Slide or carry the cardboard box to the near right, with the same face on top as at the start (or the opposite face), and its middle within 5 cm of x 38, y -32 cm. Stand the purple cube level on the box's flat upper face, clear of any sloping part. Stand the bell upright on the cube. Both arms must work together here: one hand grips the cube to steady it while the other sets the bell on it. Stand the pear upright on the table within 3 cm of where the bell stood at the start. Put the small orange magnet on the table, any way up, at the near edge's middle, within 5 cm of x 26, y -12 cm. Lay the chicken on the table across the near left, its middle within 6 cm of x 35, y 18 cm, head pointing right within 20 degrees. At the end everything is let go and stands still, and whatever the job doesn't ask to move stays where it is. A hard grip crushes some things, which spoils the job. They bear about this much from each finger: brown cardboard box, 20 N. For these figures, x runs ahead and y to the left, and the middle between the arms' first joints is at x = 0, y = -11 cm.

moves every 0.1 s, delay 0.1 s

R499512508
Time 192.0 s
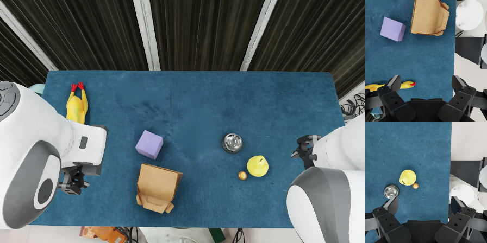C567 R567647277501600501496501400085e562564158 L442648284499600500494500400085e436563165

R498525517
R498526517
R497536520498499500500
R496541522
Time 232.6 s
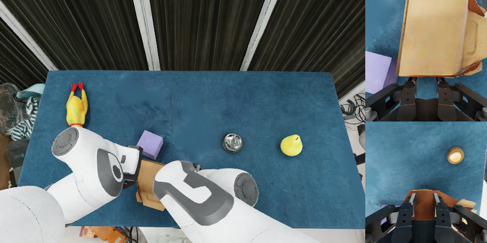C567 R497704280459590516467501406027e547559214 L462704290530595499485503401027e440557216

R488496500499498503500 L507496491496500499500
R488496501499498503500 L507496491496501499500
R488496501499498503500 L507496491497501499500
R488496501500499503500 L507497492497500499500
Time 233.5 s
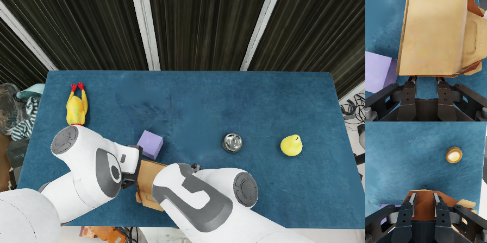C567 R497702280459590515468501405027e548559212 L462701290529596498485502401027e439556213

R522458505499497503500 L541461493497498499500
R532466505499496503500 L550470493497497499500
R530477504499497503500 L548481493497497499500
R532485505499496503500 L551491494497498500500
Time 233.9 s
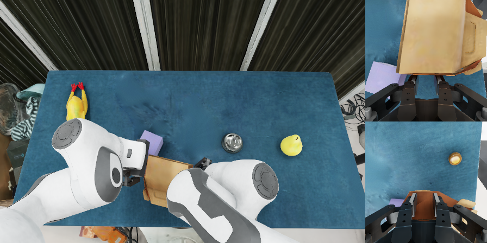C567 R505693282459590514470501405027e554556200 L470691291531595499488503401027e437555204

R534491506500496502500 L553497495496497500500
R531493508500495502500 L549500497497497500500
R534493510500495502500 L553502499497496499500
R536493511500495502500 L555504502498496499500
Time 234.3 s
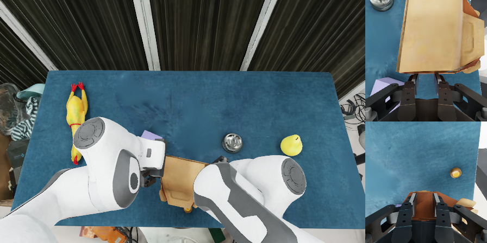C567 R517692282458590512472500404027e558556196 L482688290530595499490502401027e438555203

R532493512501495502500 L551506502498496500500
R534493512501495502500 L553507503498496500500
R536493512501495502500 L556507503498496500500
R532493511501495501500 L552507503498496499500
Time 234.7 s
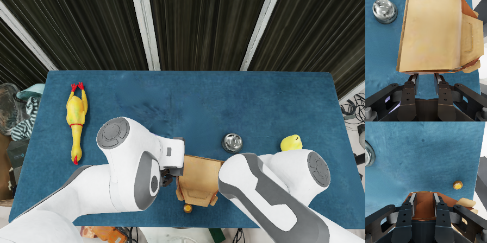C567 R529692284457590510476499403027e560555195 L494688290530595500493502400027e441556206

R535493513501495502500 L554507504498496499500
R537493514501495502500 L556507504498495499500
R533493514501495502500 L552507505498495500500
R536493515501495502500 L555507505499495500500
